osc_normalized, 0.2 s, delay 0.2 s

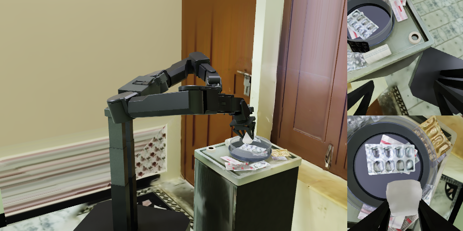R 628 -23 106, 33 19 -92, 91 -33 25, 39. L 440 160 142, 20 -58 -79, -92 -39 5, 89. Base. Camera 790 -1680 804, -28 90 -34, 96 29 0

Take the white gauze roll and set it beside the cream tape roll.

[-0.020, 0.001, 0.049, 0.120, -0.134, 0.136, 0.33, 0.072, -0.094, 0.010, -0.208, 0.071, -0.039, -0.81, 0.000, 0.000, 0.000]
